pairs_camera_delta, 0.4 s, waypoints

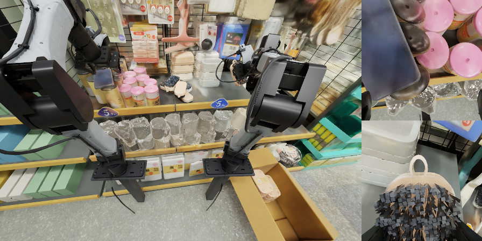R 293 -254 672, -10 -26 96, 94 -33 1, 51. L -296 -198 525, -2 27 96, 100 -2 3, 98. Camera 469, 2 -69 -72

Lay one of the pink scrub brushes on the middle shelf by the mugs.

R: position x=+166 y=+58 z=+40 rotation rx=-16.6 ry=+13.8 rz=+7.5 grip=-41 | L: position x=+0 y=+0 z=+0
